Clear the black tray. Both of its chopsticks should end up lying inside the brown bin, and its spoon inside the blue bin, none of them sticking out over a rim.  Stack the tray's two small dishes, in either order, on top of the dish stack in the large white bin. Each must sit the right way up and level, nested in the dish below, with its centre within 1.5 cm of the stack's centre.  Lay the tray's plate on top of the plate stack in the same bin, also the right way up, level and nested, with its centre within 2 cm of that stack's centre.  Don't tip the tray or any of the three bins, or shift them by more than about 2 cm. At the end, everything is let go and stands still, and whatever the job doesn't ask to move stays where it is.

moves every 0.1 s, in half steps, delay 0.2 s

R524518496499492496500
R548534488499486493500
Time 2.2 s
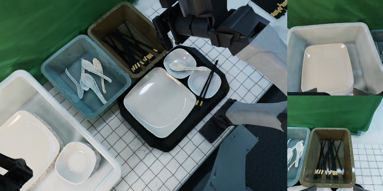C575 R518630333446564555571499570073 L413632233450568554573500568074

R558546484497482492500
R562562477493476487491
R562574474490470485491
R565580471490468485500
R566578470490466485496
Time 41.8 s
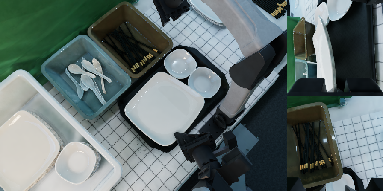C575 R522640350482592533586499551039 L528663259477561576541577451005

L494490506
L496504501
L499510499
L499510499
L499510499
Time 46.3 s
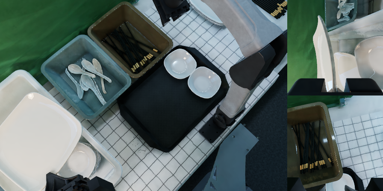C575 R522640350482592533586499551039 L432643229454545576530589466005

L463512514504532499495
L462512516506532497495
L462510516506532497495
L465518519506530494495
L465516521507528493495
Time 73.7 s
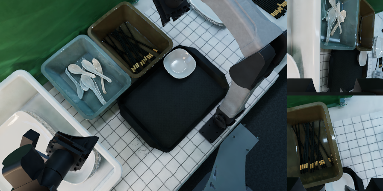C575 R522640350482592533586499551039 L468645255521571568548433556023

L541516561499484504506
L541516563499484504506
L543516565500486506505
L544518566501486507500
L543512570504486507500
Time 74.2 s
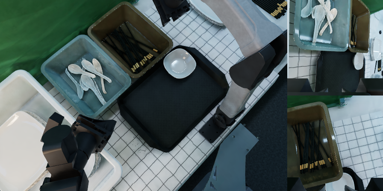C575 R522640350482592533586499551039 L480648267517571569549433556029

L543508573506486508500
L540506576507486507500
L542506578509486508500
L542508575509488508500
L544512575509488508500
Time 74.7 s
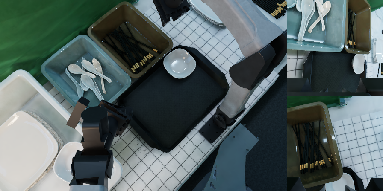C575 R522640350482592533586499551039 L491655279513570570551435556029

L546514576510488507500
L544514575510490507500
L544514575510490507500
L546514576510490507500
L547514575510490507500
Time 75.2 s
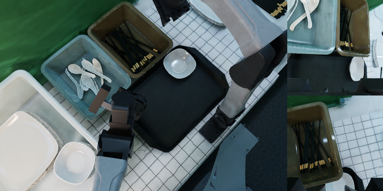C575 R522640350482592533586499551039 L501662291508568573553435555029

L550514575510490507500
L550516575510490507500
L549516576510490507500
L549516573510492507500
L546514570511492506500
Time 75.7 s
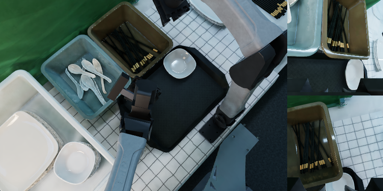C575 R522640350482592533586499551039 L512669304503566575555436554029

L540510562510492504500
L534506554509492503500
L524498541509494503500
L521496535507494501500
L521496532506494503500
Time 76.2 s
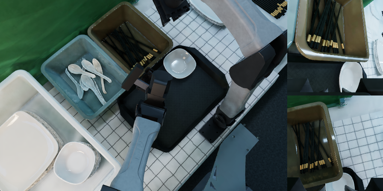C575 R522640350482592533586499551039 L519674313500564577556436553029

L523498531506496503500
L521502524504496501500
L519504521
L517504523
L519502524504496501500
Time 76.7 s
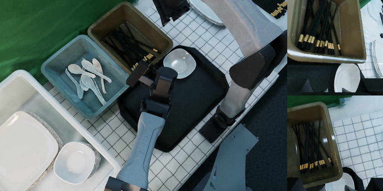C575 R522640350482592533586499551039 L522675317499562578556436552029

L519502521
L516500515
L513498513
L510494510
L509494511
